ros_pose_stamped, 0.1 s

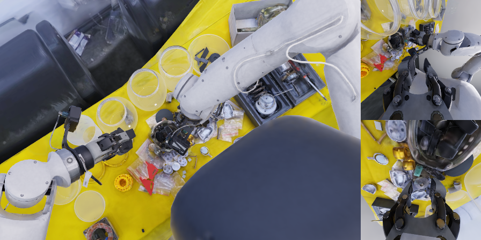R 320 -86 29, -4 5 -100, 93 37 -2, 43. L 345 91 232, 1 -84 -54, 0 -54 84, 17. Camera 198 37 979, 15 -10 -98, -55 -84 0
right_pose: {position: {x: 0.3197, y: -0.0863, z: 0.0288}, orientation: {x: -0.559, y: -0.828, z: -0.011, w: 0.033}}
right_gripper: {position: 0.0435}
left_pose: {position: {x: 0.3449, y: 0.0914, z: 0.2317}, orientation: {x: 0.878, y: 0.002, z: 0.002, w: 0.479}}
left_gripper: {position: 0.0170}

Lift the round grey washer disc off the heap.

right_pose: {position: {x: 0.3216, y: -0.0883, z: 0.0252}, orientation: {x: -0.557, y: -0.830, z: -0.010, w: 0.028}}
right_gripper: {position: 0.0438}
left_pose: {position: {x: 0.3449, y: 0.0913, z: 0.2317}, orientation: {x: 0.878, y: 0.001, z: 0.002, w: 0.479}}
left_gripper: {position: 0.0162}
